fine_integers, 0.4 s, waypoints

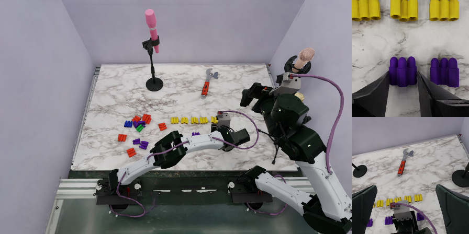R 242 -251 403, 99 -4 -15, -7 -98 -18, 87. L 256 -178 26, 76 2 -65, 2 -100 -1, 38. Camera -174 46 947, 51 -1 -86, -1 -100 0
24240,-25061,40316,-23026,2609,-19827,8695,25559,-17785,2563,-28359,-263,-13075,3757

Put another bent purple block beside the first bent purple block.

24233,-25073,40335,-23013,2621,-19835,8700,25342,-18122,2443,-28430,-257,-13158,2088
